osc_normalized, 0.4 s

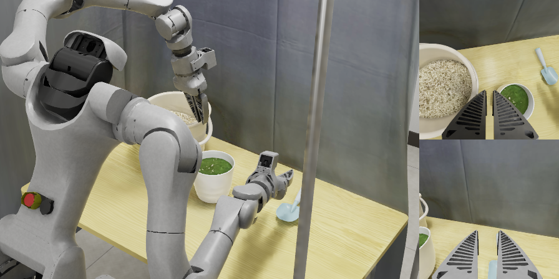R 526 -199 146, 92 19 -34, 20 -98 0, 44. L 553 94 210, 18 -14 -97, -25 -97 9, 14. Camera -898 -911 1289, 69 47 -55, 56 -83 0

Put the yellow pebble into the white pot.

[0.000, 0.000, 0.000, 0.000, 0.000, 0.000, 0.24, 0.402, 0.505, -0.025, 0.091, -0.051, -0.090, 0.75]
